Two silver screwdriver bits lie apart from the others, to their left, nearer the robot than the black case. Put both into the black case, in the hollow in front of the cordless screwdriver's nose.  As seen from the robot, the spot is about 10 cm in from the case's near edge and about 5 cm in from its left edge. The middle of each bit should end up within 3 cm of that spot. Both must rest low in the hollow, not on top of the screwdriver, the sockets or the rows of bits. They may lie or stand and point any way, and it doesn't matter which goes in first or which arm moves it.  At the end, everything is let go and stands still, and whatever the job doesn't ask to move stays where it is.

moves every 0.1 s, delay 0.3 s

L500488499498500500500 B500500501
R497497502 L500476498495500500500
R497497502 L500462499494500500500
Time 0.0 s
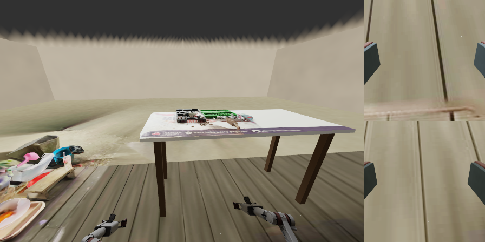C519 R598700405499569573600500502079e606658259 L399713386498569572600501502079e396659241 E500519

R498498501 L500454499493500500500
L501448499492501500500
L501445500492501500500
L500444500492500500500
L500445500492500500500
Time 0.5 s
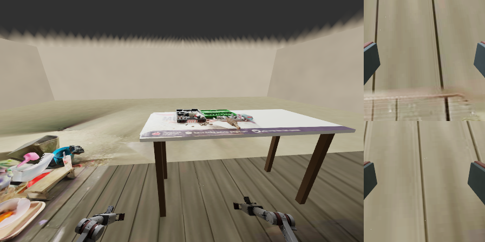C519 R598700405499569573600500502079e606658259 L399696383498578563600501502079e394658250 E500519

L500445500492500500500
L500444501492500500500
L500443501493500500500
L500443501493500500500
L500444501492500499500
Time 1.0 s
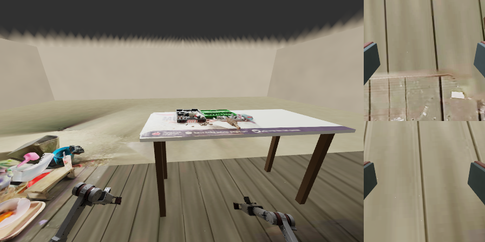C519 R598700405499569573600500502079e606658259 L399668381498588548600501502079e391651275 E500519

L500444500492500499500e513461554
L500444500492500500500e514457551
L502444501492500500500
L501443502496500499500
L500444501499500498500
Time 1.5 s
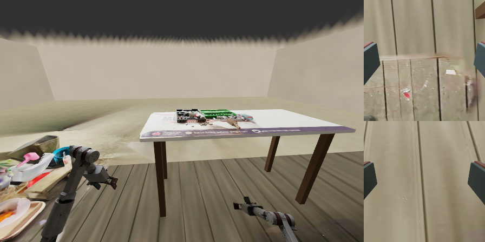C519 R598700405499569573600500502079e606658259 L399638379499594533600500502079e394633304 E500519

L500445501501500497500
L500444502503500497500
L500445501503500497500
L500445501503499497500
L501445502503499497500
